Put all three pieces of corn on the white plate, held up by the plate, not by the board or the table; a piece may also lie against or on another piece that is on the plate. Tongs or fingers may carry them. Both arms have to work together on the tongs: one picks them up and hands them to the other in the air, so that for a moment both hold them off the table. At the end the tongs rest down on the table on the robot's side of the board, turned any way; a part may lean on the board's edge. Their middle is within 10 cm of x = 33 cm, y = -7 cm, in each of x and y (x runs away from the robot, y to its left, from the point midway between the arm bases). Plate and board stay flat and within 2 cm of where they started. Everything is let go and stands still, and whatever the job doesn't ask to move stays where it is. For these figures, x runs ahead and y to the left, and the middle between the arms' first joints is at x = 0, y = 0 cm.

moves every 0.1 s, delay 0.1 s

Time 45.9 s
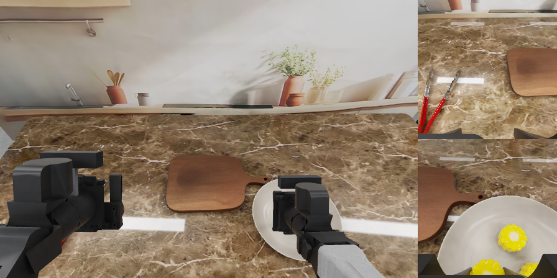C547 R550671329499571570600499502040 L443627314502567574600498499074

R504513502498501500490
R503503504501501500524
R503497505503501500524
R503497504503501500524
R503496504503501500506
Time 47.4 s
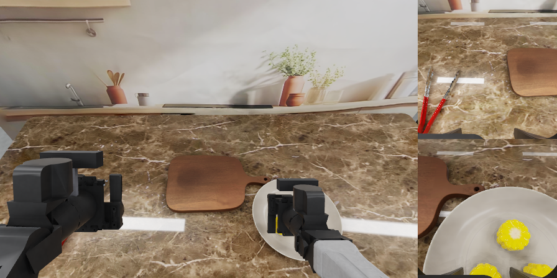C547 R551675330499573569600499501064 L443627314502567574600498499074

hold
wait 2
R500486497504500500500 L487508497499497500500
R500472494508500500500 L475516493497494500500
R494453488507503502510 L457529488499495502500
R488439486504507504510 L446538484502498504500
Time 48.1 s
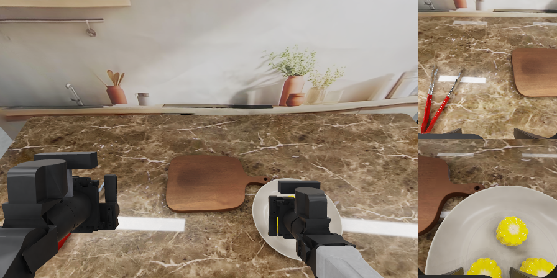C547 R551667327500568573600500500072 L434633312496569572600499507074

R473440481493510505506 L441542483505503506500
R460446477483512505500 L441538487508507508500
R454462472476512503500 L442534492511509510500
R459480465471512500500 L442532495512511511500
R472501463470511497500 L448527497512512511500
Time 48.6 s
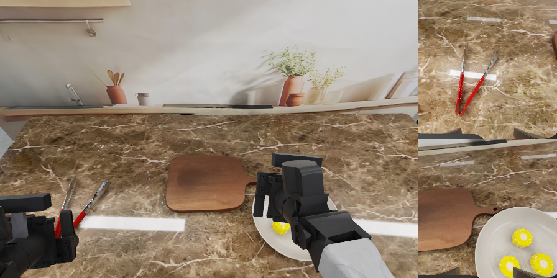C547 R535642326500573569600507493074 L410650302490567574599503511074

R481510463472510494500 L452524499511512511500
R493510470480508494500 L464520502508511509500
R500505479488506496500 L472517502506510508500
R503502487493504497500 L486509504505508506500
R502500494496503498500 L494505504504507504500
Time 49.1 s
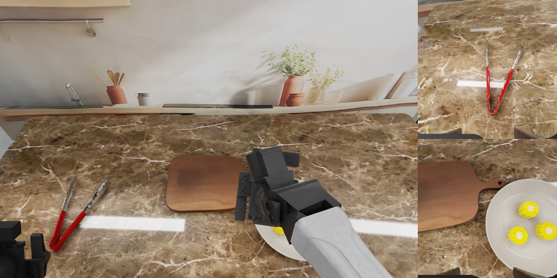C547 R530645317507586550599501486074 L393658300489560579599511505074

R500498498 L500504503502505502500
R499497500 L502505502501504500500
R499498501 L501507500
L501507499
R498501499 L501507498
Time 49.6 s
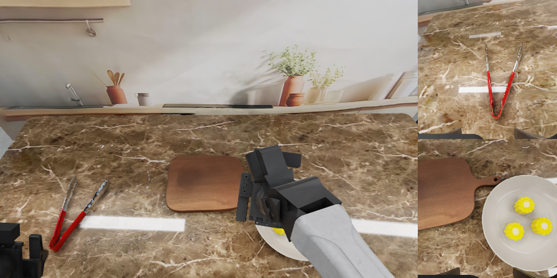C547 R531644317509587549599499483074 L393658302491557581599513501074

R498501500 L501505498
L501503499
hold
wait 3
L500508510497502498500
L500516521494505496500
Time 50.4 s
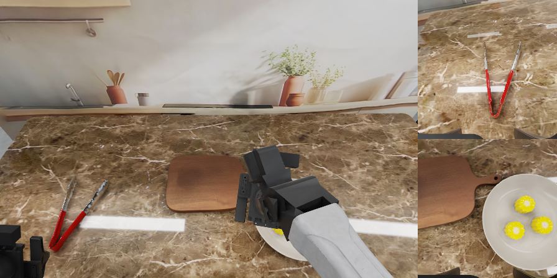C547 R530645316509587548599499484074 L394660302493558581599512500074

L500523530492508494500
L500520537493510495500
L501516535495510496500
L504516531496509496500
L506514524496507497500
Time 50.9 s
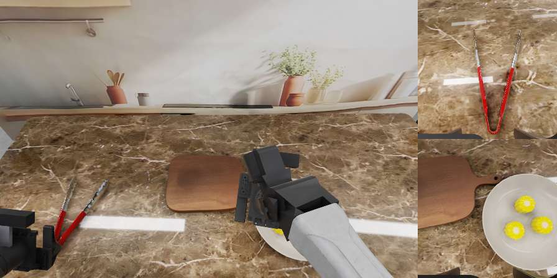C547 R530645316509587548599499484074 L393673312506567574599502490074

L506512521497506497500
L504506518498505498500
L503502516499504499500
L502498512
L503497509
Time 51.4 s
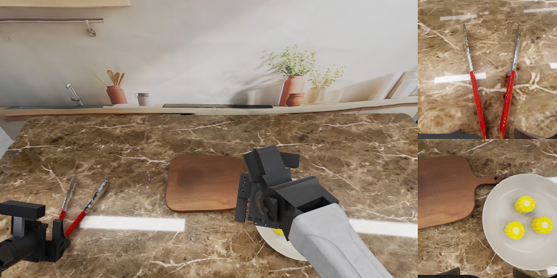C547 R530645316509587548599499484074 L394678317512570571599498485073

L503496507
L503496507
L503496507
L503496507
L503496505
L502497502
